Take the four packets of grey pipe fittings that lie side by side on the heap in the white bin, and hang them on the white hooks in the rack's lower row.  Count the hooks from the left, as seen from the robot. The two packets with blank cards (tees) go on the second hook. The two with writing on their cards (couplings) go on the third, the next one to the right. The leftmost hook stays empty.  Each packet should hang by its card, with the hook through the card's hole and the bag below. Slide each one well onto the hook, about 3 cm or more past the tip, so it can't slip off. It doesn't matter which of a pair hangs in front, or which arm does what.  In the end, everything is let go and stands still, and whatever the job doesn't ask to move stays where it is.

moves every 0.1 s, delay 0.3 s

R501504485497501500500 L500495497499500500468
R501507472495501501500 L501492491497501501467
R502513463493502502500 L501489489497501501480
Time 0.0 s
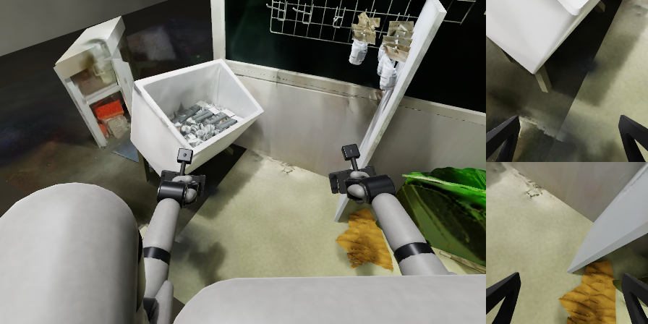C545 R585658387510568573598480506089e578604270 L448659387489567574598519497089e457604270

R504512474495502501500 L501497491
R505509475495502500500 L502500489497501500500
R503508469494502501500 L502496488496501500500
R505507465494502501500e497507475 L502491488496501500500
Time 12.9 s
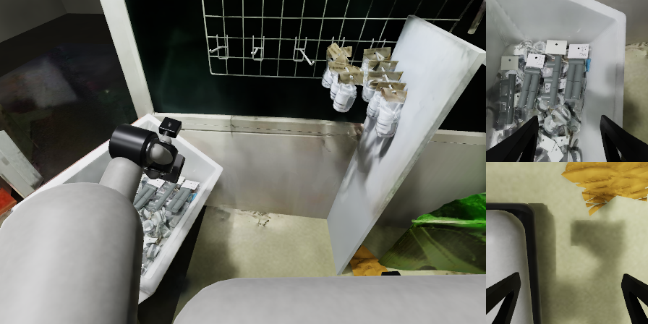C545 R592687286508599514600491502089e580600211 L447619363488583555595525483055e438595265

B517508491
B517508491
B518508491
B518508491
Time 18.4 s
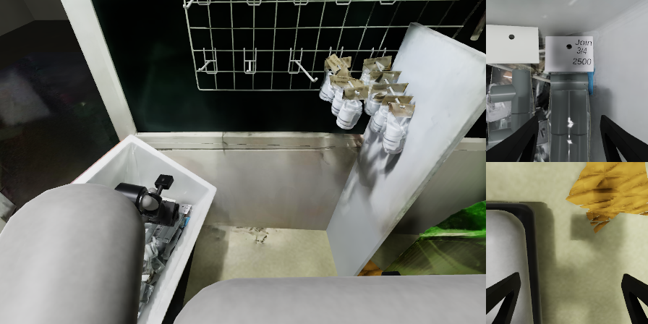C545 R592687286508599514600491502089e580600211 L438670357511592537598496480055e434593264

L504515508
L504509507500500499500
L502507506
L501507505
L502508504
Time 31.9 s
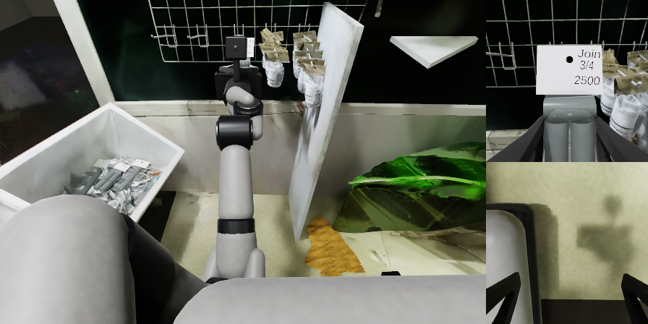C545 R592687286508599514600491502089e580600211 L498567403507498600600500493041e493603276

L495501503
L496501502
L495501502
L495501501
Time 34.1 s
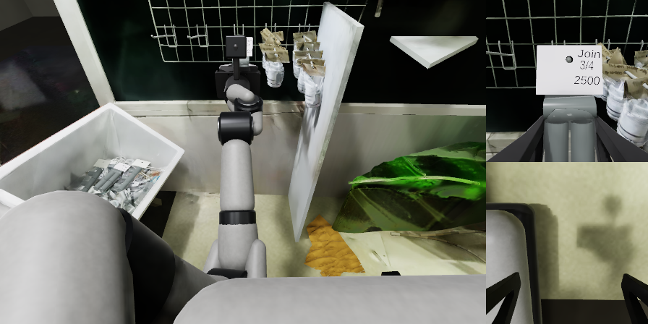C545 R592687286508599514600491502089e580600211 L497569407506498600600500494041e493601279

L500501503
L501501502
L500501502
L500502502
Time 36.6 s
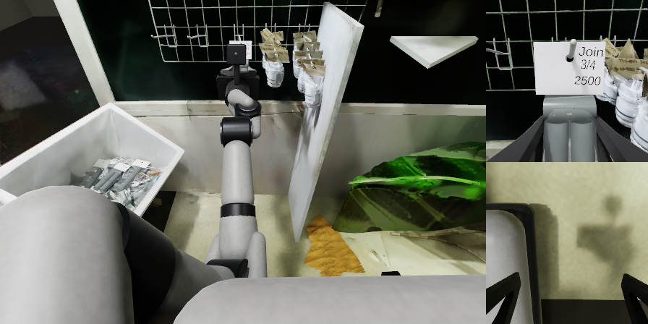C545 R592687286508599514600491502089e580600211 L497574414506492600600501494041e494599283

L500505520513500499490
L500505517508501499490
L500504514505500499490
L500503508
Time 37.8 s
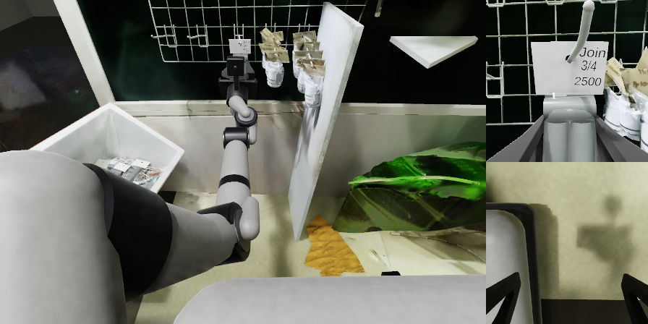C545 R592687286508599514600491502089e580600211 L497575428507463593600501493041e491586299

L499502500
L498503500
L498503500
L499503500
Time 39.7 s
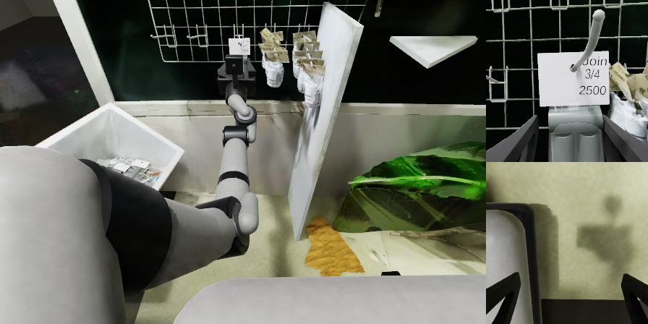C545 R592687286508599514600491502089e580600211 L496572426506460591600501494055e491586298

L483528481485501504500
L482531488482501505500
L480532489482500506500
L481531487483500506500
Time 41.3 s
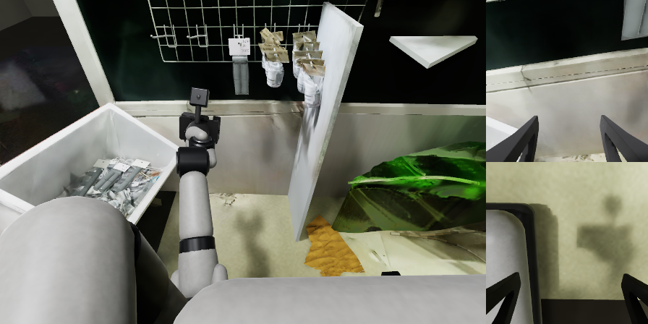C545 R592687286508599514600491502089e580600211 L470605400505529596599513491055e480607270

L478518476487500504500
L480518476488500504500
L478519473487500504500
L479518473487500504500
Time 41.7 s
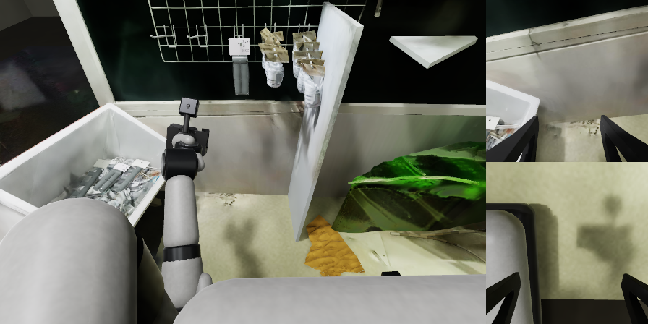C545 R592687286508599514600491502089e580600211 L462613392502546589598516489055e474608267

L477515473488500504500
L479514471488500504500
L479513472488499504500
L487510481492500503500
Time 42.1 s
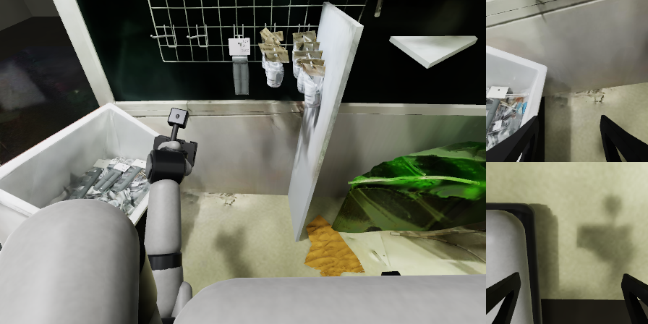C545 R592687286508599514600491502089e580600211 L454619382500560580598518487055e466608263

L488507485494500503500
L489507484494500502500
L488508484494500502500
L491507487495500501500
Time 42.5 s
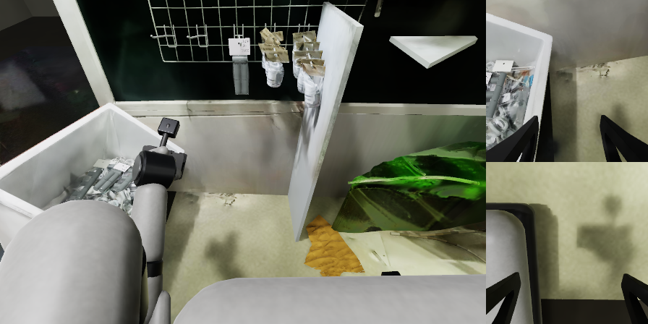C545 R592687286508599514600491502089e580600211 L447623373497570571597520485055e458607260

L493506490495500501500
L495504491496500501500
L496504493497500501500
L496503493
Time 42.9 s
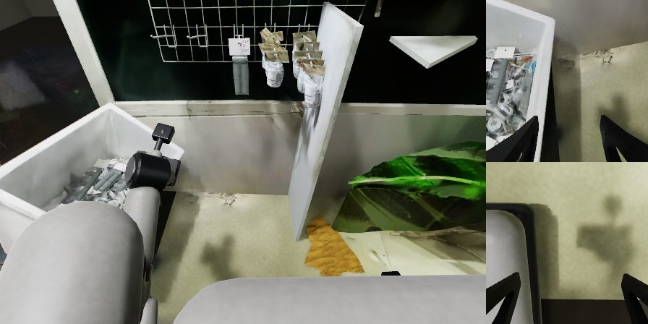C545 R592687286508599514600491502089e580600211 L443625368495575566596521484055e454606258

L495504493497500501500
L495505492496500501500
L498504495
L500502497
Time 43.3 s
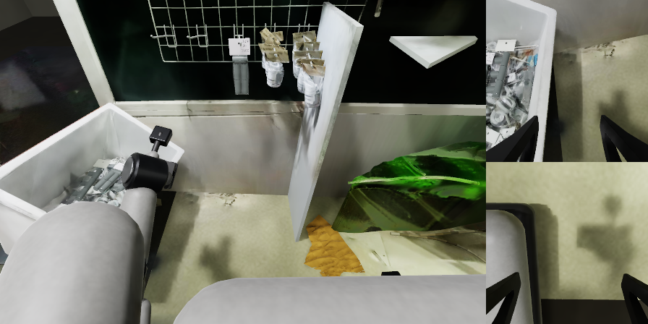C545 R592687286508599514600491502089e580600211 L441625366494577564596522483055e451605257

L502502498
L502502499
L501502499
L501502499
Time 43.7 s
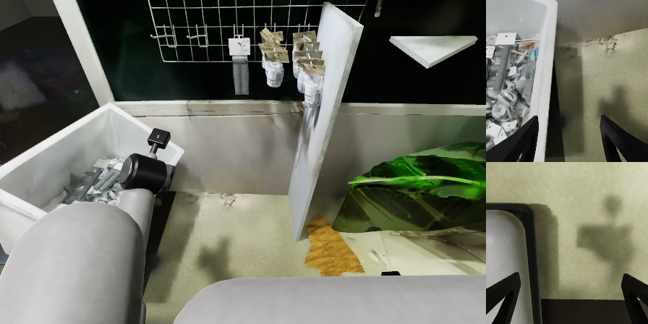C545 R592687286508599514600491502089e580600211 L440626364493579561596522483055e450605257

L501502499
hold
B504502500
B508505500
B512507500
B514509500
B515511500
B515511500
B515512500
B515512500
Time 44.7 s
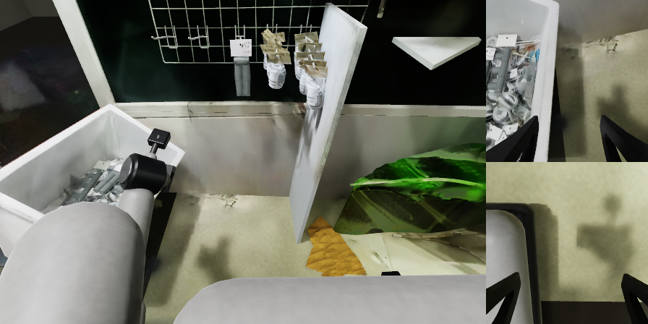C545 R592687286508599514600491502089e580600211 L440626364493579561596522483055e450605257

B515512500
B515512500
B516512500
B516512500
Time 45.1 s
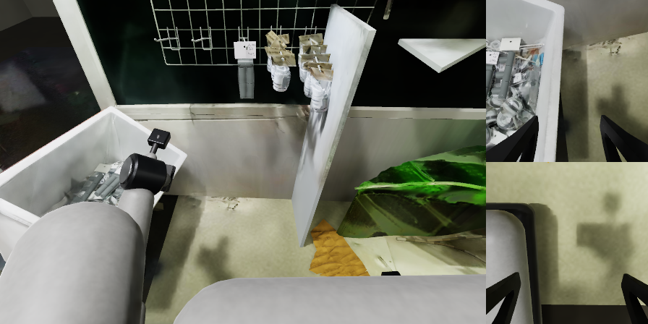C545 R592687286508599514600491502089e580600211 L440626364493579561596522483055e450605257

B516512500
B515512500
B515511500
B515511500
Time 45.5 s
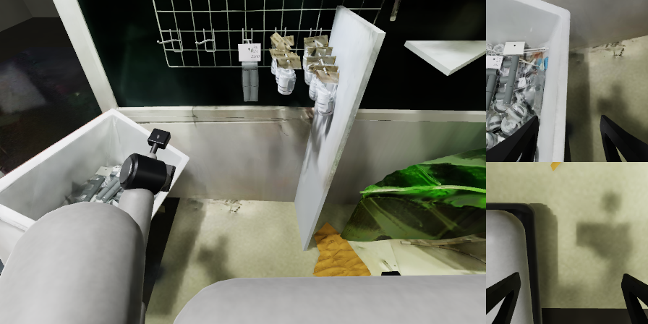C545 R592687286508599514600491502089e580600211 L440626364493579561596522483055e450605257

B515511500
B515512500
B515512500
B515512500
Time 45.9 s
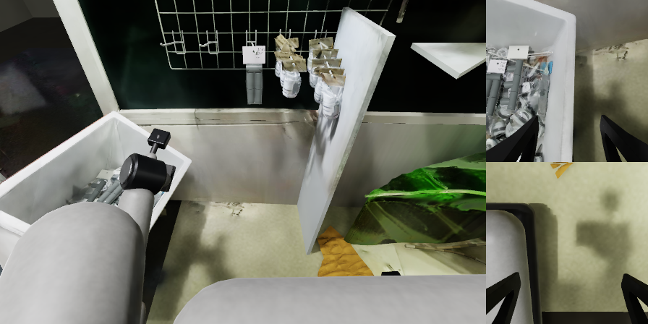C545 R592687286508599514600491502089e580600211 L440626364493579561596522483055e450605257

B515512500
B515512500
B515512500
B516511500
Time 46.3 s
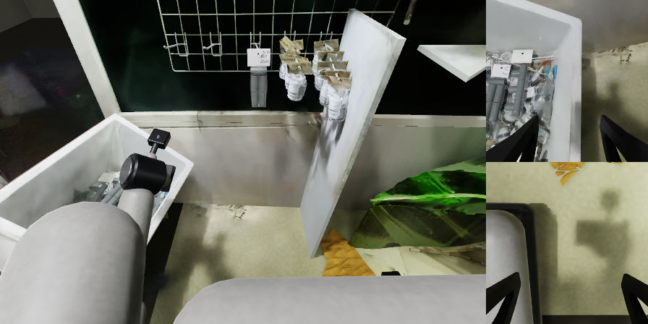C545 R592687286508599514600491502089e580600211 L440626364493579561596522483055e450605257

B516511500
B516511500
B515512500
B515512500
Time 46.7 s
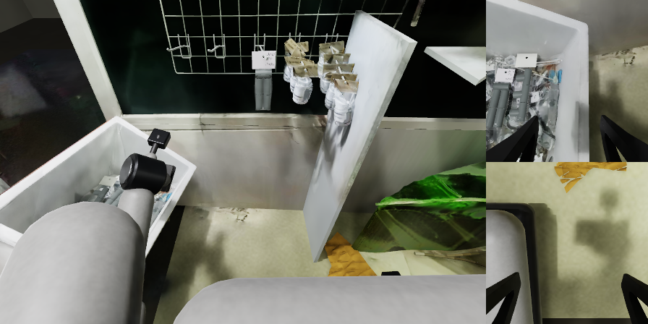C545 R592687286508599514600491502089e580600211 L440626364493579561596522483055e450605257

B515512500
B515512500
B515512500
B515512500
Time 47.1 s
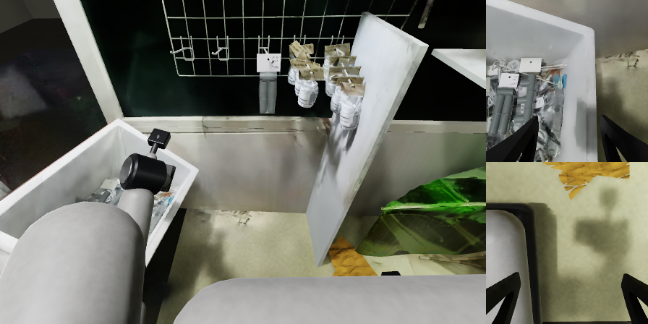C545 R592687286508599514600491502089e580600211 L440626364493579561596522483055e450605257

B515512500
B515511500
B515511500
B515511500
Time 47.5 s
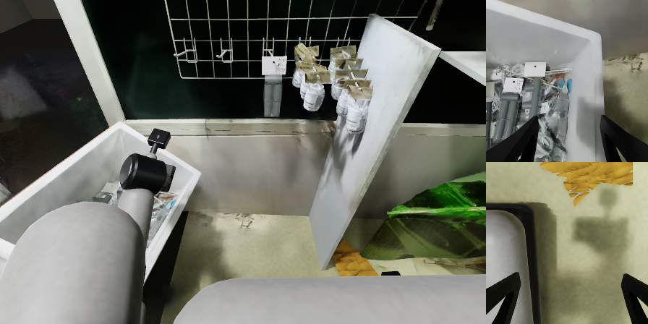C545 R592687286508599514600491502089e580600211 L440626364493579561596522483055e450605257

B515512500
B516512500
B516512500
B516512500
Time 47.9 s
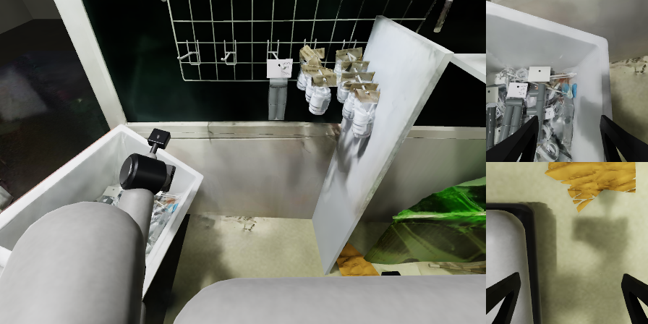C545 R592687286508599514600491502089e580600211 L440626364493579561596522483055e450605257

B515512500
B515512500
B515512500
B515511500
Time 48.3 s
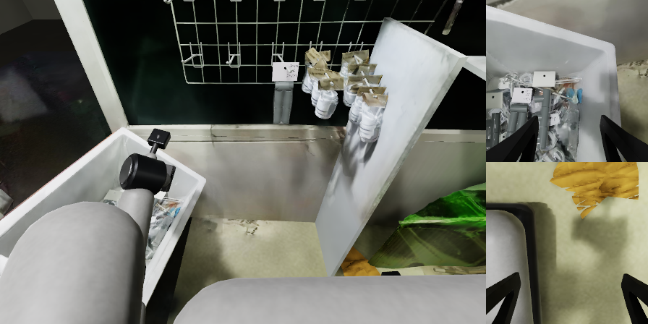C545 R592687286508599514600491502089e580600211 L440626364493579561596522483055e450605257

B515511500
B515511500
B515512500
B515512500
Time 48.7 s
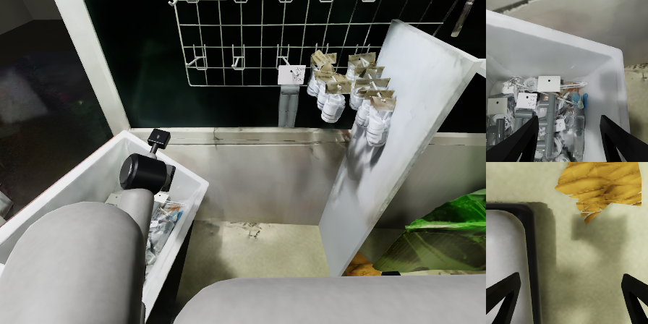C545 R592687286508599514600491502089e580600211 L440626364493579561596522483055e450605257

B511509500
B507506500
B504503500
hold
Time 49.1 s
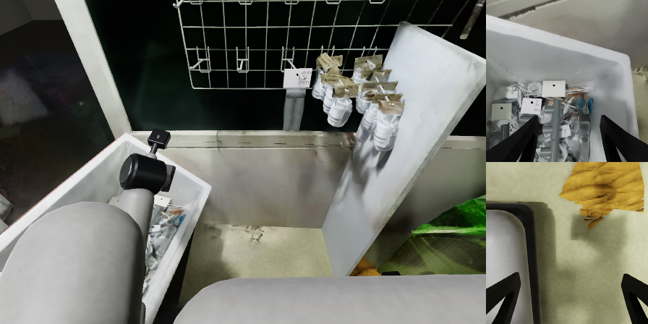C545 R592687286508599514600491502089e580600210 L440626364493579561596522483055e450605256

hold
hold
hold
L489508494498500500500
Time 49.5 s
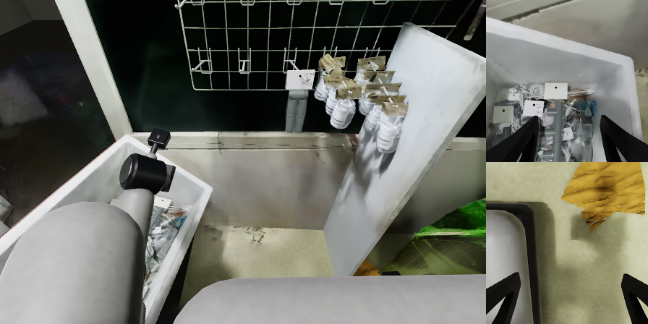C545 R592687286508599514600491502089e580600211 L440626364493579561596522483055e449605256

L478517489495501501500
L470522485494500502500
L483517489495501501500
L483516489496501500500
L478518489495501500500
L470523484493500502500
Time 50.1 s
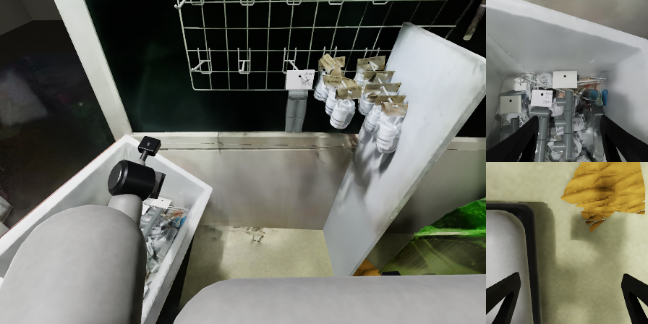C545 R592687286508599514600491502089e580600211 L432631360491582557596523482055e446604254

L484517489496501501500
L483515490496501501500
L479519488495501500500
L470522485494500501500
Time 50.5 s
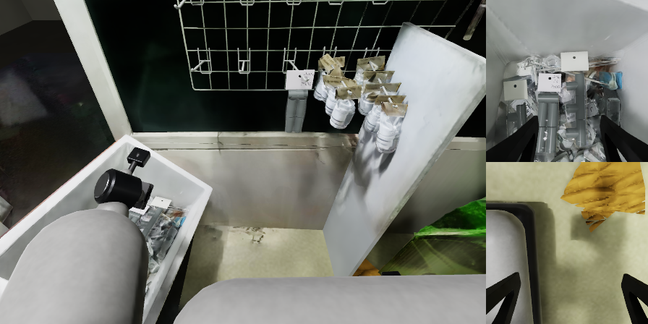C545 R592687286508599514600491502089e580600211 L423638356490585551595523479055e443602251

L483515490496500501500
L488520495497500500500
L485525499497501500500
L483529498496500500500
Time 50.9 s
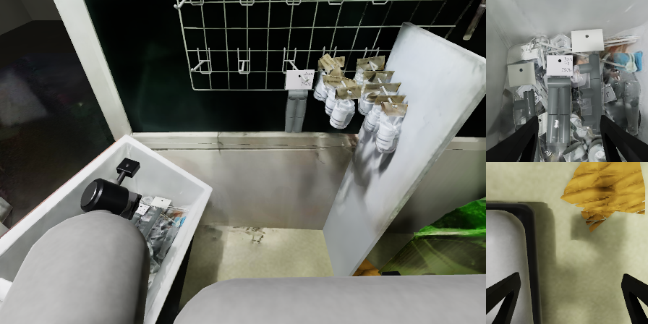C545 R592687286508599514600491502089e580600211 L414645351489588546594524477055e440601249

L491522504
L496516510
L501514511
L500513507
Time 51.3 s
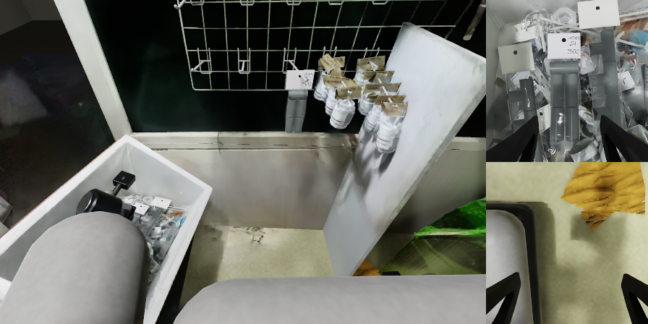C545 R592687286508599514600491502089e580600211 L407655349489591541594523475055e440601250

L501510507
L502508506
L502507506
L501507505
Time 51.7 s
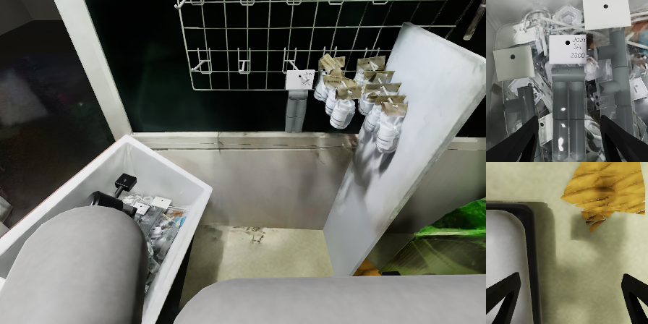C545 R592687286508599514600491502089e580600211 L406660352489591541594523475055e441601253

L501507505
L501506505
L502504504
L502501503
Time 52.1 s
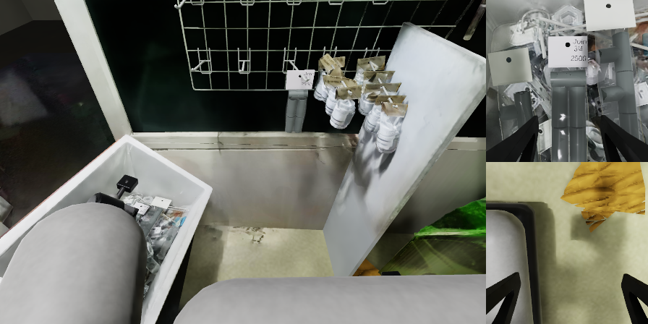C545 R592687286508599514600491502089e580600211 L406663353489591541594523475055e442601255

L502500503
L502500503
L502501503
L502501502
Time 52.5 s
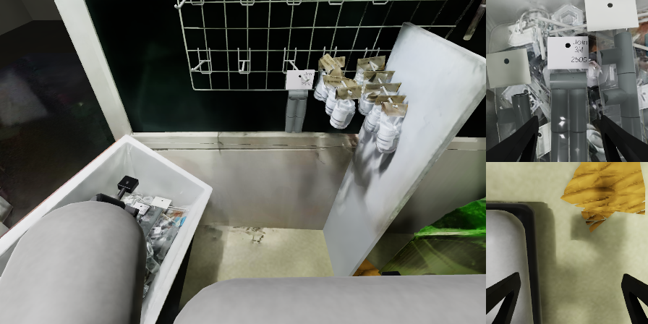C545 R592687286508599514600491502089e580600211 L406664353489590541594523475055e443601256

L502501501
hold
hold
hold
hold
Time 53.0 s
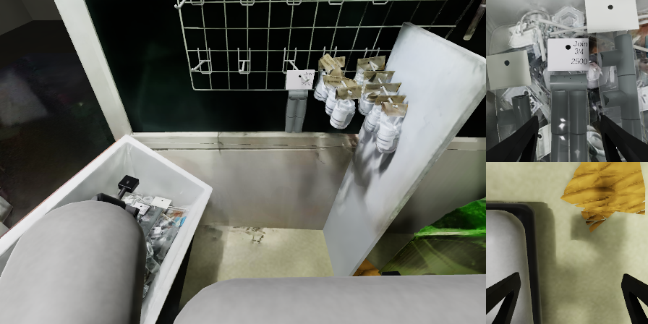C545 R592687286508599514600491502089e580600211 L406664354489590541594523475055e443601256

hold
L498508505
L497516508499499500500
L497517508
L498509508
L497506507
L497507505
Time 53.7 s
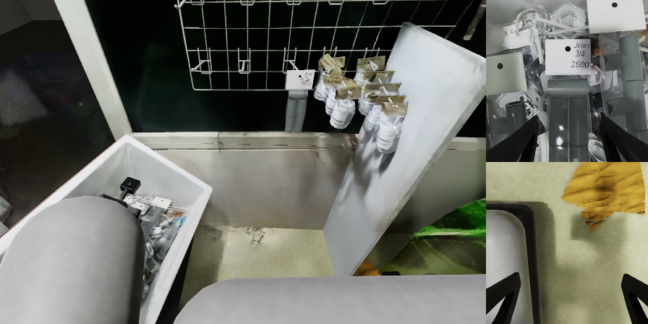C545 R592687286508599514600491502089e580600211 L405669356489591541594522476055e444601259

L498508503
L498507503
L499504503
L499504503
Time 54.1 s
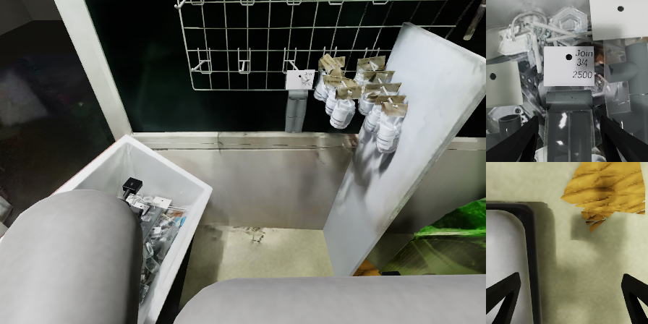C545 R592687286508599514600491502089e580600211 L405672358489591541595522476055e445601263

L498506503
L498506502
L499502501
hold
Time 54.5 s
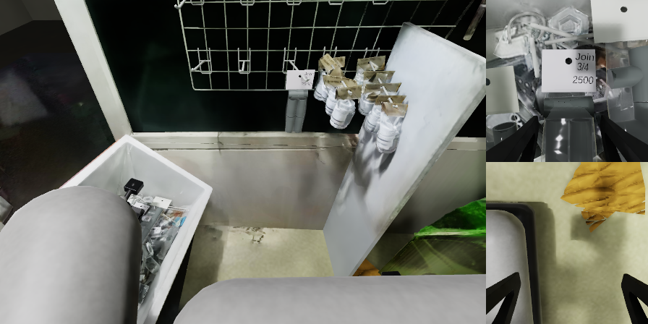C545 R592687286508599514600491502089e580600211 L405675359490591541595522476055e445600265

hold
hold
L498500499
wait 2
L499501499500500500460
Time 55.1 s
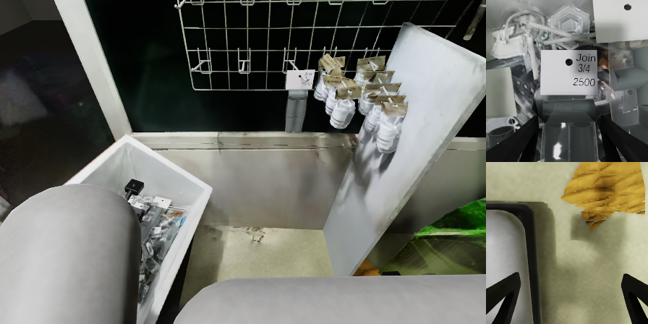C545 R592687286508599514600491502089e580600211 L405676360489591541595522476055e446600266

L499501500500500500460
L499500500500500500460
L499500500500500500460
L499500500500500500460
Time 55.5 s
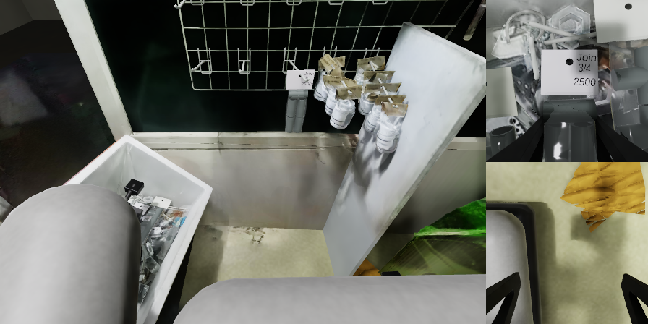C545 R592687286508599514600491502089e580600211 L404676360489591541595522476041e446600266

L506479493
L513457485
L520450487503501499490
L521458488504500498490
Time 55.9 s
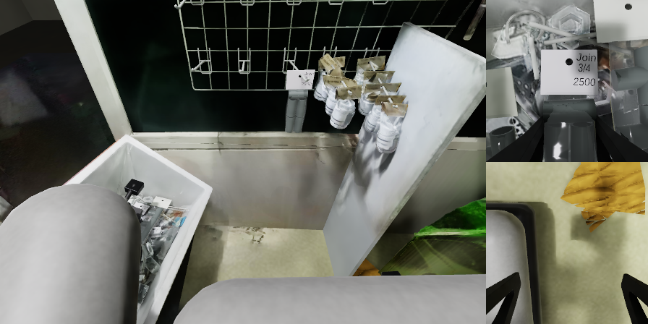C545 R592687286508599514600491502089e580600211 L405674359489591541595522477041e445600265

L532467497506500495490
L541470507510501493490
L545470515513501492490
L546471517514501491490
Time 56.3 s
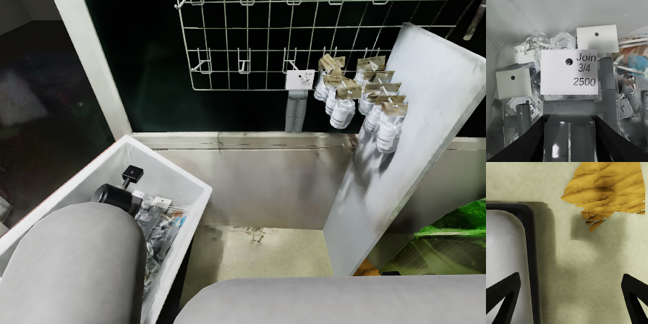C545 R592687286508599514600491502089e580600211 L413655357489588546595523477041e444602255

L546473517514500492490
L549472518515500492490
L551471519515501491490
L548470518515501491490
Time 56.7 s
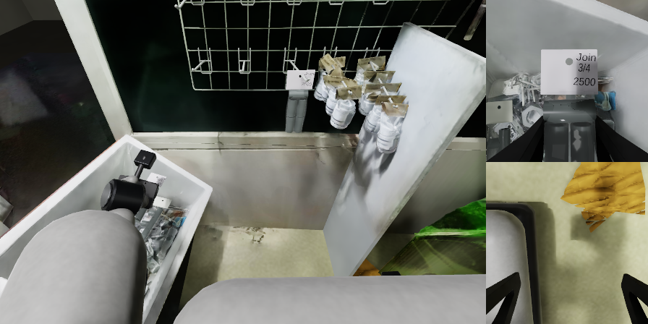C545 R592687286508599514600491502089e580600211 L430642363498579562596519480041e452606252

L547469519515501492490
L548470519515501492490
L548469519515501491490
L547469518515500491490
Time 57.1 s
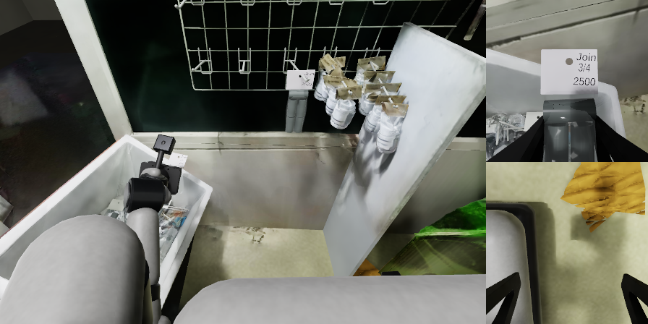C545 R592687286508599514600491502089e580600211 L449630371506564577597513482041e463610252

L528481510509500495490
L509494502502500498490
L496500499
L497500499
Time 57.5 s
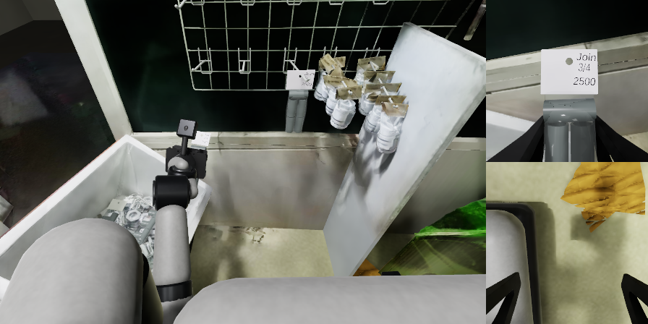C545 R592687286508599514600491502089e580600211 L467618379513546588598507482041e473612253

L498500499
L498500499
hold
hold
